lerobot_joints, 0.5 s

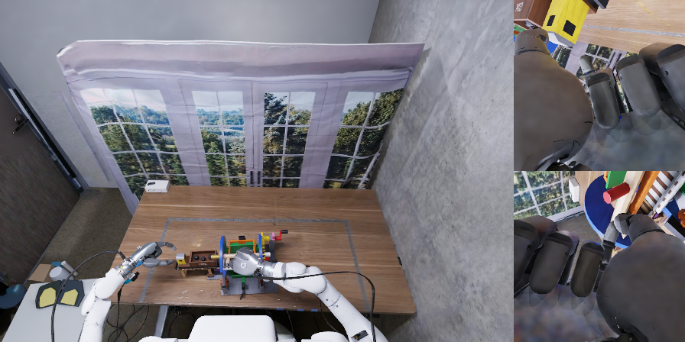R joints -52 -44 -16 -144 -76 42 20, 389 33 251, 72 13 -69, -26 -86 -43, 0, tips -62 -159 218, -63 -163 221, -35 -148 128, -15 -150 123, 1 -156 117. L joints 74 49 -16 -80 -9 -44 -33, 443 343 186, 5 -77 -64, 100 5 2, 45, tips -61 143 221, -61 199 222, -27 155 120, -5 155 118, 13 161 109. Camera -129 -55 1312, 70 1 -71, 1 -100 -1
{"right_j1.pos": -52.4, "right_j2.pos": -43.7, "right_j3.pos": -15.7, "right_j4.pos": -144.0, "right_j5.pos": -76.2, "right_j6.pos": 42.1, "right_j7.pos": 20.3, "right_grip.pos": 0, "right_thumb_x.pos": -61.9, "right_thumb_y.pos": -159.3, "right_thumb_z.pos": 218.2, "right_index_x.pos": -63.1, "right_index_y.pos": -162.6, "right_index_z.pos": 220.9, "right_middle_x.pos": -34.6, "right_middle_y.pos": -147.5, "right_middle_z.pos": 128.2, "right_ring_x.pos": -14.8, "right_ring_y.pos": -149.8, "right_ring_z.pos": 122.6, "right_little_x.pos": 1.1, "right_little_y.pos": -155.9, "right_little_z.pos": 117.4, "left_j1.pos": 74.2, "left_j2.pos": 49.4, "left_j3.pos": -16.5, "left_j4.pos": -79.8, "left_j5.pos": -9.3, "left_j6.pos": -44.0, "left_j7.pos": -33.3, "left_grip.pos": 48, "left_thumb_x.pos": -61.4, "left_thumb_y.pos": 143.2, "left_thumb_z.pos": 221.3, "left_index_x.pos": -61.0, "left_index_y.pos": 199.4, "left_index_z.pos": 221.9, "left_middle_x.pos": -27.2, "left_middle_y.pos": 155.2, "left_middle_z.pos": 119.8, "left_ring_x.pos": -5.1, "left_ring_y.pos": 154.7, "left_ring_z.pos": 117.7, "left_little_x.pos": 13.2, "left_little_y.pos": 160.9, "left_little_z.pos": 109.0}

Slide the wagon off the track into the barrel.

{"right_j1.pos": -52.4, "right_j2.pos": -43.7, "right_j3.pos": -15.7, "right_j4.pos": -144.0, "right_j5.pos": -76.2, "right_j6.pos": 42.1, "right_j7.pos": 20.3, "right_grip.pos": 0, "right_thumb_x.pos": -61.9, "right_thumb_y.pos": -159.2, "right_thumb_z.pos": 218.3, "right_index_x.pos": -63.0, "right_index_y.pos": -162.4, "right_index_z.pos": 220.8, "right_middle_x.pos": -34.6, "right_middle_y.pos": -147.7, "right_middle_z.pos": 128.1, "right_ring_x.pos": -14.8, "right_ring_y.pos": -149.8, "right_ring_z.pos": 122.6, "right_little_x.pos": 1.1, "right_little_y.pos": -156.0, "right_little_z.pos": 117.4, "left_j1.pos": 74.0, "left_j2.pos": 48.2, "left_j3.pos": -15.1, "left_j4.pos": -81.1, "left_j5.pos": -6.9, "left_j6.pos": -42.7, "left_j7.pos": -31.5, "left_grip.pos": 49, "left_thumb_x.pos": -61.4, "left_thumb_y.pos": 143.2, "left_thumb_z.pos": 221.3, "left_index_x.pos": -61.0, "left_index_y.pos": 199.4, "left_index_z.pos": 221.9, "left_middle_x.pos": -27.1, "left_middle_y.pos": 155.1, "left_middle_z.pos": 119.9, "left_ring_x.pos": -5.1, "left_ring_y.pos": 154.7, "left_ring_z.pos": 117.7, "left_little_x.pos": 13.2, "left_little_y.pos": 161.0, "left_little_z.pos": 108.8}
